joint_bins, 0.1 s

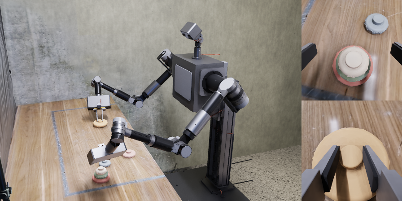R joints 135 -81 -80 -75 45 116 -70, 625 -253 43, 10 65 -75, 98 -18 -2, 24. L joints -138 -80 89 -70 -54 106 65, 738 357 102, 13 -70 -71, -98 -18 0, 82. Torso joints 515. Base. Head 0 46. Camera 939 1592 849, -32 -88 -34, -94 34 0

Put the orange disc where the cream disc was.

129 135 140 134 128 134 115 0 128 128 128 128 128 128 128 255 128 128 128 128 128 128
